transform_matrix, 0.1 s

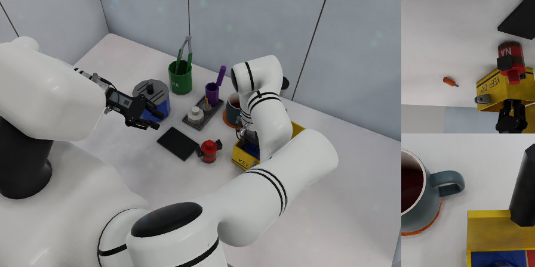R 454 -161 81, 23 -4 -97, -14 -99 1, 32. L 318 57 199, 24 -88 -41, 97 26 0, 27. Camera -61 -293 835, 51 30 -81, 51 -86 0
right matrix: 0.964 -0.135 0.231 0.454 -0.130 -0.991 -0.039 -0.161 0.234 0.007 -0.972 0.081; gripper: 0.032
left matrix: -0.102 0.966 0.237 0.318 0.394 0.258 -0.882 0.057 -0.913 0.003 -0.407 0.199; gripper: 0.027

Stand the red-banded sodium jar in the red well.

right matrix: 0.961 -0.120 0.248 0.450 -0.117 -0.993 -0.027 -0.155 0.250 -0.003 -0.968 0.112
left matrix: -0.102 0.966 0.238 0.318 0.394 0.258 -0.882 0.057 -0.913 0.004 -0.407 0.199; gripper: 0.026
